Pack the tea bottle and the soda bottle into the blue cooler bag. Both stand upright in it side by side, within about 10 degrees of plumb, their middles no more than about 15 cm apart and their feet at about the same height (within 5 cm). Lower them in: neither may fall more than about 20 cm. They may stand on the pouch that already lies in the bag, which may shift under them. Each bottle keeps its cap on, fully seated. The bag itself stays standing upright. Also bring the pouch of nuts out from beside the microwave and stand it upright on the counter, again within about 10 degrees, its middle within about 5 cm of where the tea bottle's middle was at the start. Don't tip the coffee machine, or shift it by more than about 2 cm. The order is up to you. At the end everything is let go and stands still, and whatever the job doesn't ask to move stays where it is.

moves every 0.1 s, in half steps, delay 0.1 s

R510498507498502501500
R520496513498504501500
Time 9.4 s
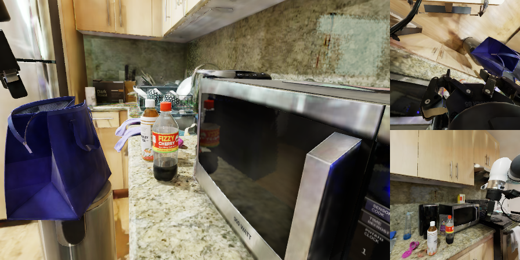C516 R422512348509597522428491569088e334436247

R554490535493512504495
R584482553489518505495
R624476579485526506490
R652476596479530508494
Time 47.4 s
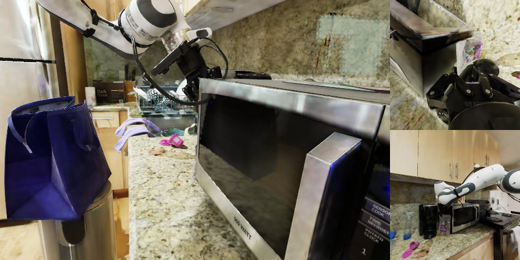C516 R520523401552584486436549559050e403460323

hold
hold
hold
hold
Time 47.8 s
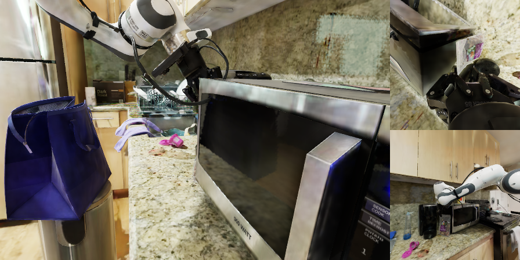C516 R520523401553584486436550558050e403460324

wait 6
R505504496499502498500
R513508496497502497500
R530520496495504495500
R543530496494506493500
R545540496494504493500
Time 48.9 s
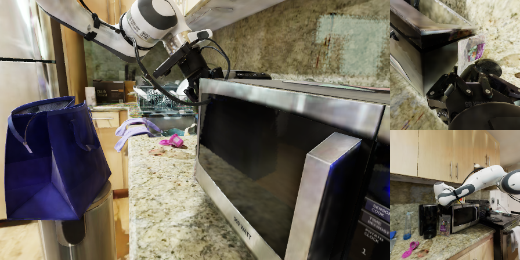C516 R523524400554583484437552558050e403462324

R543544496496504495500
R535538498
R531530499
R525518501
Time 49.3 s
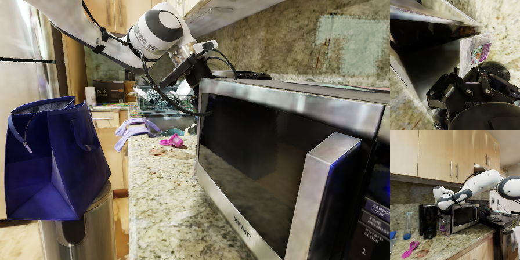C516 R527531399555582481438554557050e406467326

R521512502
R518506503503502497460
R514502504504502499460
R511502503504502499460
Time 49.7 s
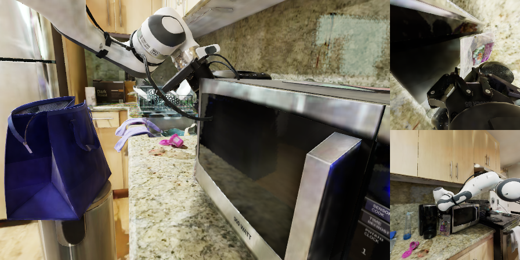C516 R528532399555581481439555557037e407468327

R511502503504502499464
R509506502502502499470
R508508500502502499471
R508510498502502499472
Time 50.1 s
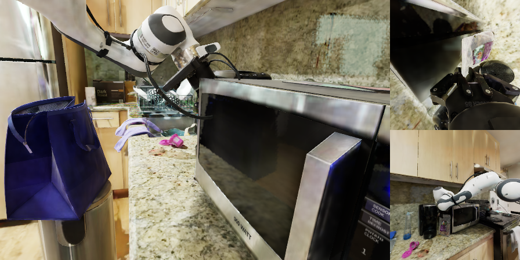C516 R529531399556581482439555557028e407469327

R506510498502502499473
R504510499500502500473
R504510499
R502510499
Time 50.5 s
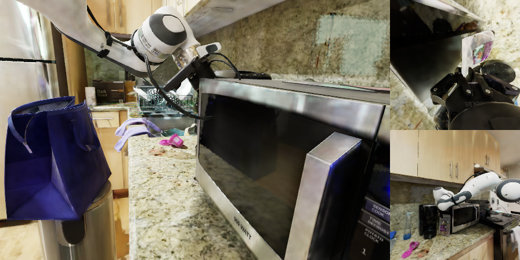C516 R530531399556581482440555558027e407469327

R501510498
R499510498
R493510498501500504490
R487510498504500507490
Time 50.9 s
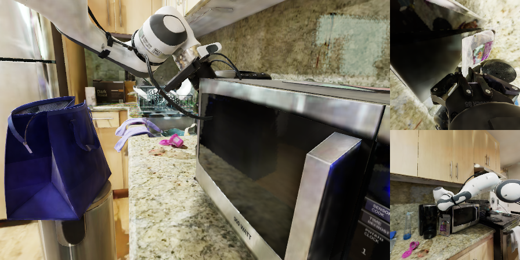C516 R530531399556581482440555558027e408469327

R469508501513500515490
R451506502519500522490
R426502504528500532490
R402498507531496537475
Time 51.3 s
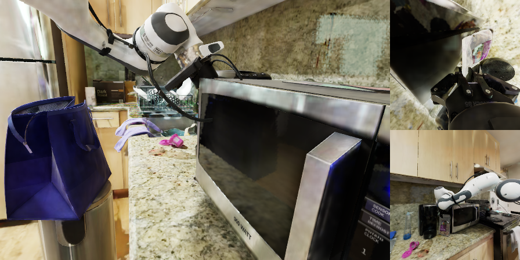C516 R529530400552584488439547563024e408467324

R371488508530494539477
R348480506525494537479
R333472512520492534483
R327464522519490530486
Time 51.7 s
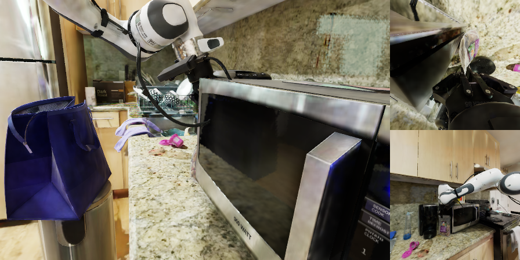C516 R517530403538593500433527569014e406460320

R331460542514484519487
R341456556509480510487
R349460570505476505487
R354466579502476501490
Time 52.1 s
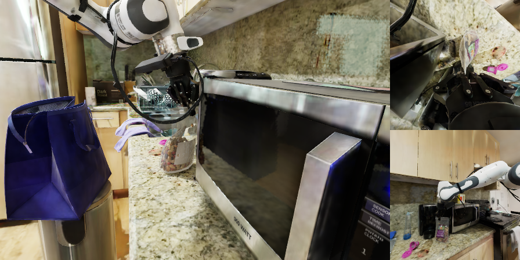C516 R497529412530595507426518565013e399453318

R370470577502478501490
R384470568502482499490
R410476550501486498490
R429482535501488498490
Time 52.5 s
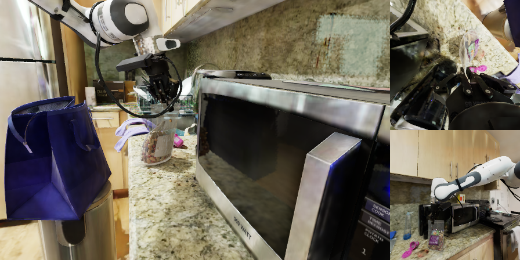C516 R481529425527596511420516558013e395451320

R452496516501492498490
R470508504
R480508497
R482510495
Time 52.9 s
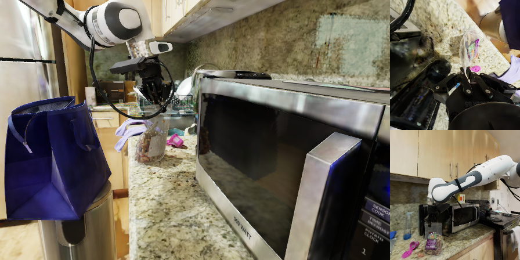C516 R477531428527596512418516555013e394451321

R481510493
R481510491
R481510491
R481510491
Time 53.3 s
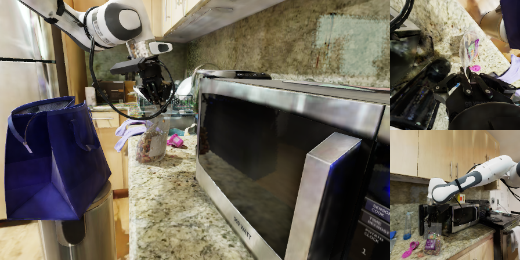C516 R477531428527595513418516555013e394451321

R481510491
R481508491
R481510491
R481510491
R481510491
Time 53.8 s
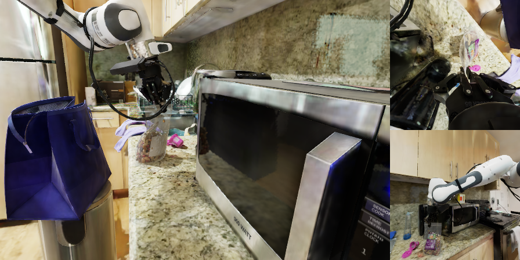C516 R477531428528595513418516555013e394451320

R481510491
R481510491
R481510491
R481510491
R480510489498500499528
R480510489498500499528
R480510489498500499527
R485498492499500498518
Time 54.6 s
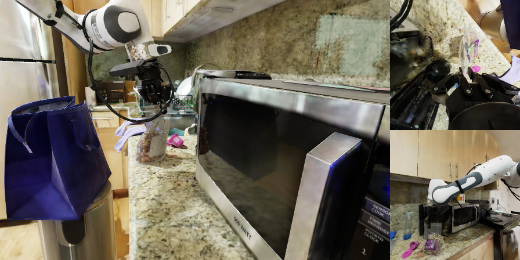C516 R476535428527595512418517555032e393451320

R492482494499500498509
R496476495
R498478494
R498490494
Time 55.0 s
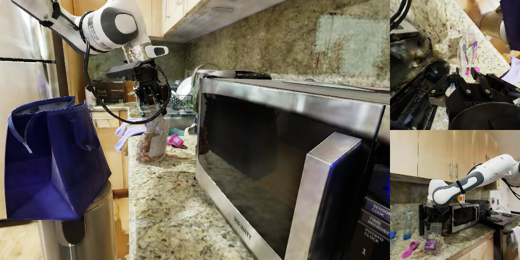C516 R475533427529595513418517555041e392450320

R499500496
R499506498
R500506500
R501504502
